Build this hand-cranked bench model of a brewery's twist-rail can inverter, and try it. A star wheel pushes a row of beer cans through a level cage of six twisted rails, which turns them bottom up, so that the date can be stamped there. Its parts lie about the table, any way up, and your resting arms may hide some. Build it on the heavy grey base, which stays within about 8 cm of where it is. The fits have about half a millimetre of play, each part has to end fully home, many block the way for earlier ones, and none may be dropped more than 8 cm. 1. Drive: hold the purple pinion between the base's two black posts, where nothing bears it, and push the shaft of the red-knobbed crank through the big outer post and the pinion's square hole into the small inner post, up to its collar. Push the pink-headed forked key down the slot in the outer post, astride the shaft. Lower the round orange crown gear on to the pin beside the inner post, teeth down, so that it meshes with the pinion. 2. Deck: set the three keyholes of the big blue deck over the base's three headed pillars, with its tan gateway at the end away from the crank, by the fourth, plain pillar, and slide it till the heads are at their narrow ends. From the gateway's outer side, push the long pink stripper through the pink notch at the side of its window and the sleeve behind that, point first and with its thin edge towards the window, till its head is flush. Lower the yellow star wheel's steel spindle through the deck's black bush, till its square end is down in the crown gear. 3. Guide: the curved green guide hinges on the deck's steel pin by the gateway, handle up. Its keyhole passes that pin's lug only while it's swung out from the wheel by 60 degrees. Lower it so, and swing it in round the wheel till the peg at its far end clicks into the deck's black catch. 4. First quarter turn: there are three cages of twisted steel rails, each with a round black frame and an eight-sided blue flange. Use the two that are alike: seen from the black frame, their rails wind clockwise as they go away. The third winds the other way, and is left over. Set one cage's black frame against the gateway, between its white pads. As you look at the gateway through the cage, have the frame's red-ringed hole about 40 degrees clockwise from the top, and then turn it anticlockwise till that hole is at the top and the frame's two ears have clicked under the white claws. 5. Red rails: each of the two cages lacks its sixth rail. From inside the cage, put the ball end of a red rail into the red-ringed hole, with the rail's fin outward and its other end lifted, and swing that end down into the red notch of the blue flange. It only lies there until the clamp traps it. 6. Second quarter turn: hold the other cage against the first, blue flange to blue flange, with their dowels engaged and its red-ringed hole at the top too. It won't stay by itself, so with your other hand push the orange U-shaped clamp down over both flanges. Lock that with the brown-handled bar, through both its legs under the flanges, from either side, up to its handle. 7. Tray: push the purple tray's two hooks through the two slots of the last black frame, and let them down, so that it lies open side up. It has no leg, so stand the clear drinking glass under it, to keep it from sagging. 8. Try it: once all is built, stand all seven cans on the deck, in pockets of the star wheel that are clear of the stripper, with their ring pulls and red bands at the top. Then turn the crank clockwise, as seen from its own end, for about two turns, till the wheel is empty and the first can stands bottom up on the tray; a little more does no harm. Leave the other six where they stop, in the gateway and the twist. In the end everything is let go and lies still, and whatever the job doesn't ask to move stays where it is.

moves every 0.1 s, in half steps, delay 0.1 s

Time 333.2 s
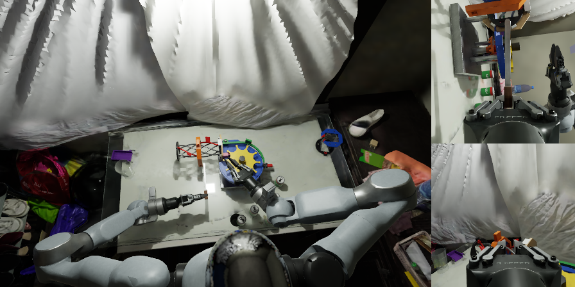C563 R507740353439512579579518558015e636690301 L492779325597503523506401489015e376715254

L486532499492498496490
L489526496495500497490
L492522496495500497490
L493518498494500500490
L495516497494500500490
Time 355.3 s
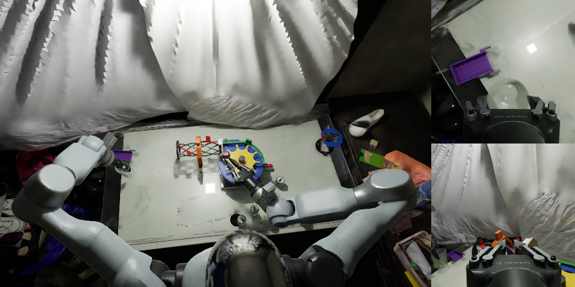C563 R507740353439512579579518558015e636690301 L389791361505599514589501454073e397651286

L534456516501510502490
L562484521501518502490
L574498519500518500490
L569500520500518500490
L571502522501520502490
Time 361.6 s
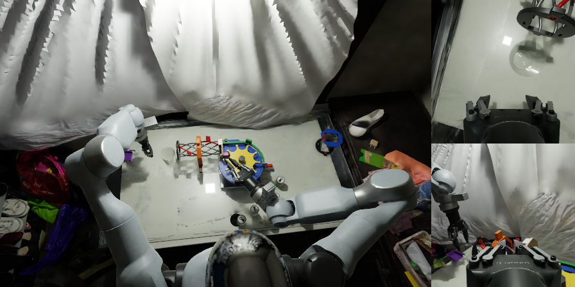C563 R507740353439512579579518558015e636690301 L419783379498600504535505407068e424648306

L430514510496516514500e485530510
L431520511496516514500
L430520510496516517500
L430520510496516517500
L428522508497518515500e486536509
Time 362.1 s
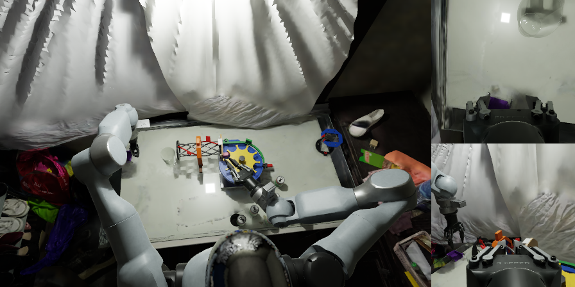C563 R507740353439512579579518558015e636690301 L402787382485599502519505402068e424655310

L430524507496516514500e481538508
L437528509495514512500
L437530512496516514500
L438528508496514514500
L459518504498508510500
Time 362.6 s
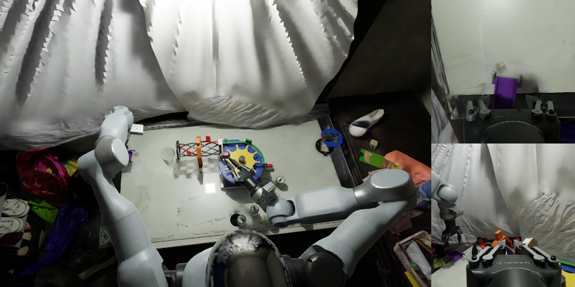C563 R507740353439512579579518558015e636690301 L385794384473596501504502400068e422664313

L468514506499508508500e486522499
L468514506498508507500e483522499
L472520500498506504500
L476514502500506506500
L477510501500504506500
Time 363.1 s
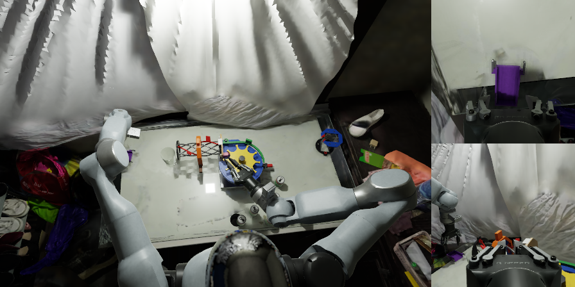C563 R507740353439512579579518558015e636690301 L377798385467594502496501400068e420670314

L480510498
L482508500498504504500
L483506501
L484506500498504504500
L484508500
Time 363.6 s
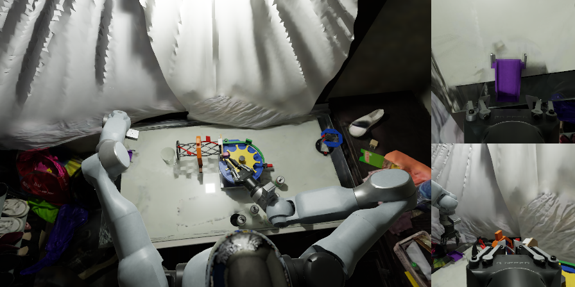C563 R507740353439512579579518558015e636690301 L373800385465594503493500400068e420672314

L489506499e492510499
L492502499
hold
hold
hold
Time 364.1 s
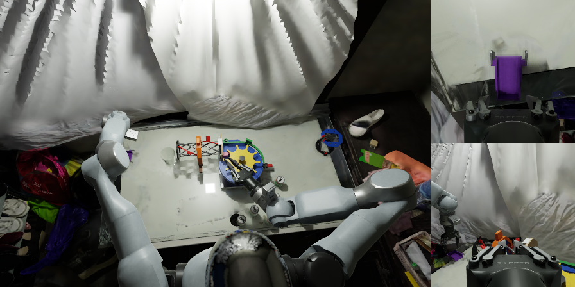C563 R507740353439512579579518558015e636690301 L372801385464593503492500400068e419675314

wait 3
L494518500
L490532501
L492532499
L494522502
L494518505
L496518501
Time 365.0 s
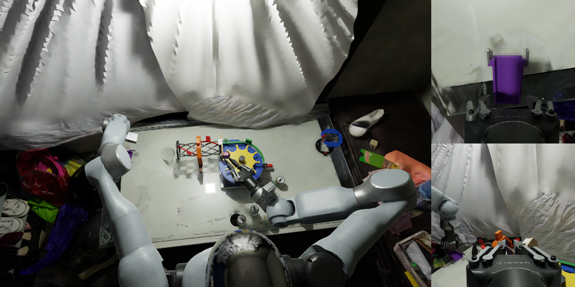C563 R507740353439512579579518558015e636690301 L369807385463593503492500400068e419680315

L496514501
L498512504
L498512504
L498512501
L500512503
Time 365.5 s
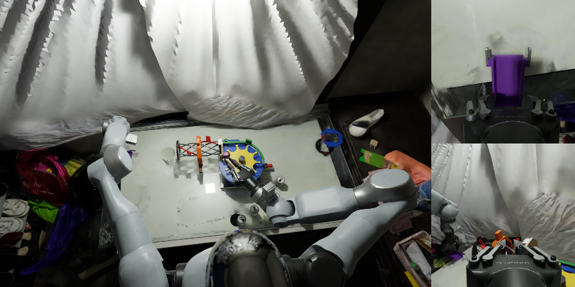C563 R507740353439512579579518558015e636690301 L368810385463593502492499400068e419683316

L500508503
L501504502
L503500503502500499460
L504500502502500499460
L503500500500500500460
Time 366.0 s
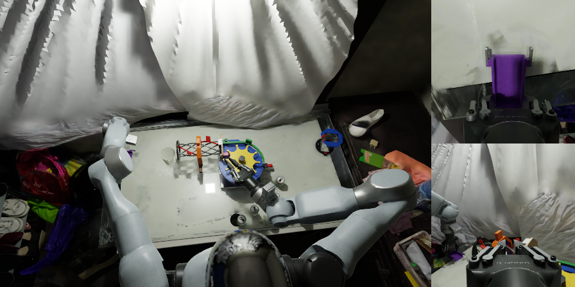C563 R507740353439512579579518558015e636690301 L368811386463593503492500400053e419684316

L503500500500500500460
L503500500500500500460
L503500500500500500460
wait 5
L503472500
L506444500
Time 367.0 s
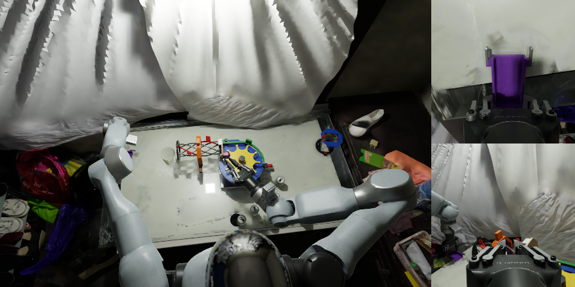C563 R507740353439512579579518558015e636690301 L368811385463593503492500400054e419682315

L528420500
L553418489500496500490
L578424481
L587430482499496498490e505424478
L578448481e500444479
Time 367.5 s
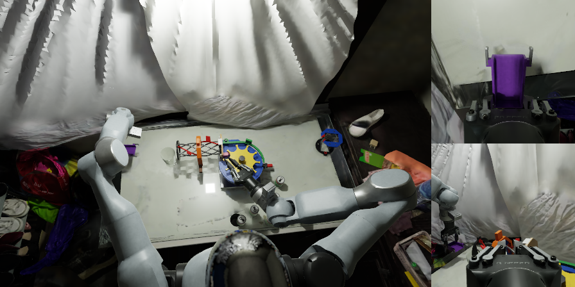C563 R507740353439512579579518558015e636690301 L380791384463593502495501400054e421664313

L572462486499498496490
L565468484499496498490
L542478494
L546484493
L557482486499496498490
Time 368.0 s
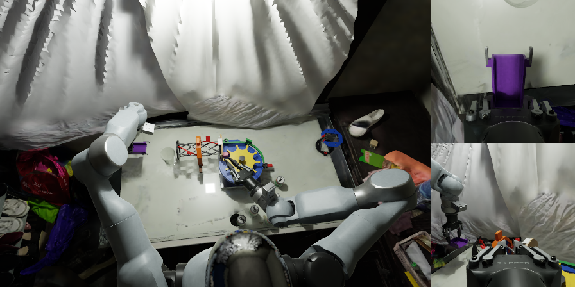C563 R507740353439512579579518558015e636690301 L395782381464593501498500400054e424654309

L575478489
L546486495
L545496491500498500490e499498498
L558498488500494500490e501500502
L573500488
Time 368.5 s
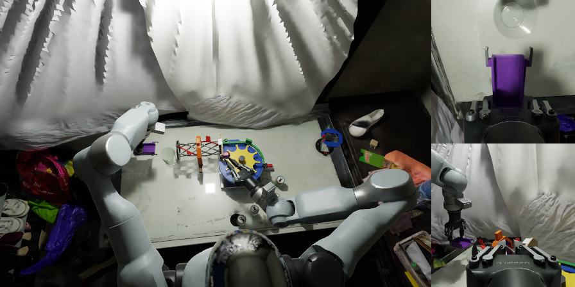C563 R507740353439512579579518558015e636690301 L410779378464593500502500400054e427650309

L549500493
L537504495499498498490
L533508496
L536510496
L529510497
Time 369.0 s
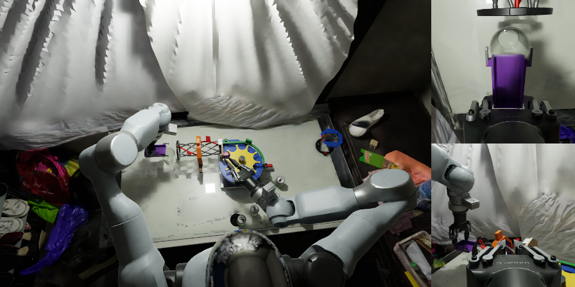C563 R507740353439512579579518558015e636690301 L420780377465594499503500400054e430650310

L523508496500498500490
L519506497
L517504499
L514504498
L514506498
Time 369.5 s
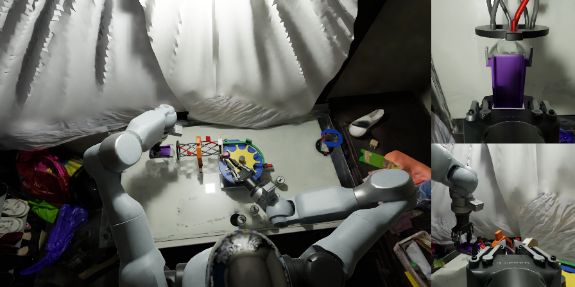C563 R507740353439512579579518558015e636690301 L425781376464593498504500400054e432651311

L514506498
L514504498
L507502499
hold
hold
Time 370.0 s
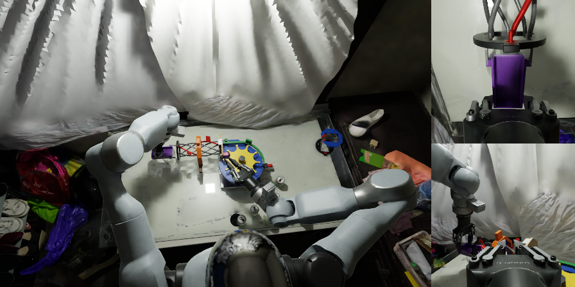C563 R507740353439512579579518558015e636690301 L427782375465593498504500400054e433651312

hold
L506502500
L510504499
L513506500
L508504501
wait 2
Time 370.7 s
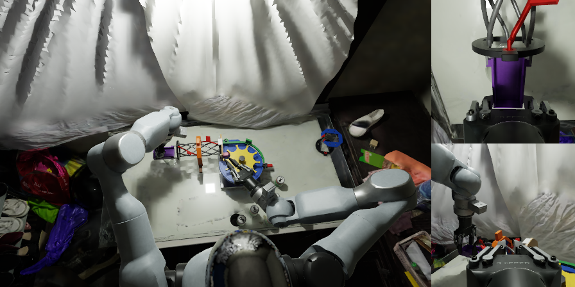C563 R507740353439512579579518558015e636690301 L429783375465594498504500400054e434651312

hold
hold
L501498502
L501498502
hold
hold
hold
hold
L498498501
L500498503
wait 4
L503500497
L505502496
L507502496
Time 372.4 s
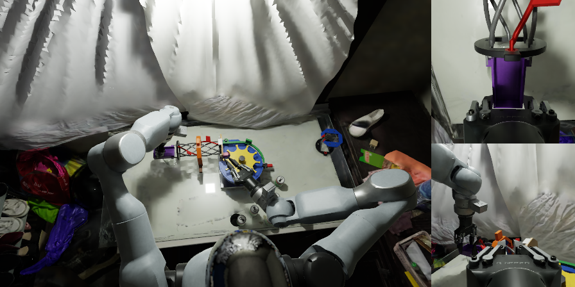C563 R507740353439512579579518558015e636690301 L429783376465594498504500400054e434651312

L510500499
L513500500
L513500500
L510502499
L512502498
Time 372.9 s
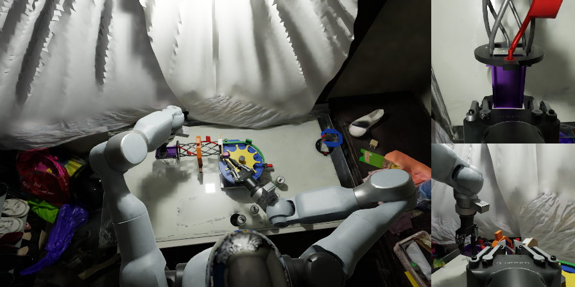C563 R507740353439512579579518558015e636690301 L432783376465594498504500400054e435651312

L513500500
L511500501
L508502501
L507502499
L507502499
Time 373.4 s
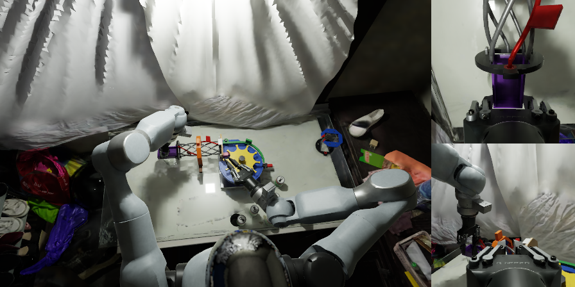C563 R507740353439512579579518558015e636690301 L434783376464593498504500400054e437652313

L506502498
L506502498
L506502498
L506502498
L506502498
L506502498
L506502498
L500500500
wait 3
L497502500
L493504498498498501490
L493510498
L494512500
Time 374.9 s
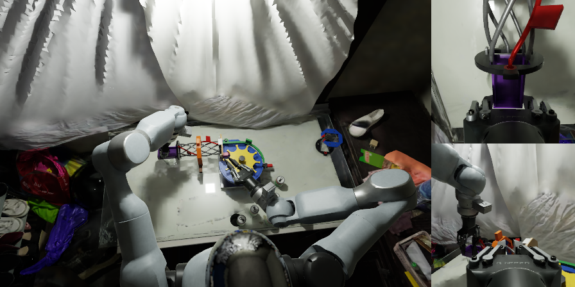C563 R507740353439512579579518558015e636690301 L434784376465593497505499400054e437652313

L494508500
L494504500
L494502500
L494502500
L494502500
L494502500
L494502500
L494502500
L494502500
R519508497495496494539 L496502498501500502514
R540516495488494486539 L496502498501500502508
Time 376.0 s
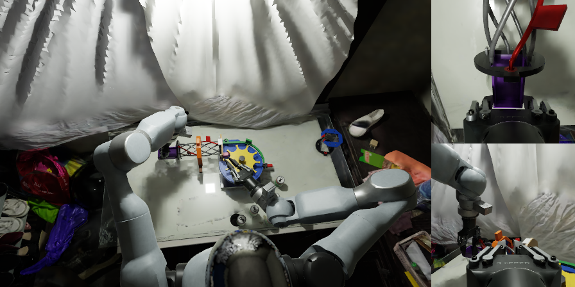C563 R507740353439513578579518559020e637689299 L434784376464593498505499400054e437652313

R555516500489496483528 L503474497500500500505
R551512499489496483509 L510442499
R550512500488498486500 L515428490502506496500
R544508499490496488500 L522436471499514490500
R531508500492498491500 L517458467496512493500
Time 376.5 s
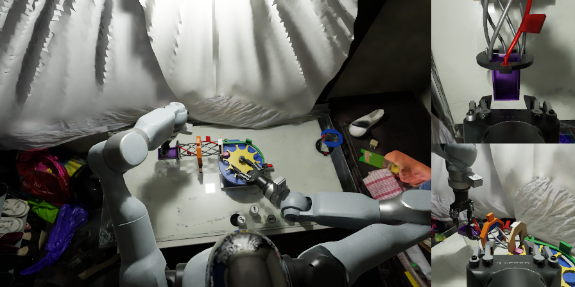C563 R519747351438533571577513562053e648683280 L437773373468595499501499400061e435645308

R531506503495500491500 L516466460498514491493
R530514498492496491500 L520464446497518487493
R534512500492496491500 L521458441497520484495
R537512503492498491500 L531466440496522483500
R535514502492498491500 L536474441496522483500
